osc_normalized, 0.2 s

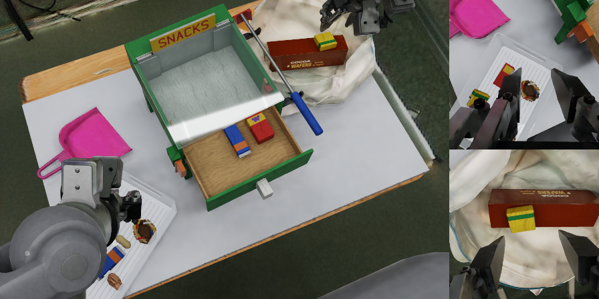R 598 -396 164, 21 7 -97, 9 99 9, 56. L 389 114 221, 45 -21 -87, -41 -91 0, 30. Camera 107 48 979, 36 -14 -92, -37 -93 0

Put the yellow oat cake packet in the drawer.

[0.016, -0.022, -0.026, 0.000, -0.010, -0.010, -0.28, 0.000, 0.000, 0.000, 0.000, 0.000, 0.000, 0.29]
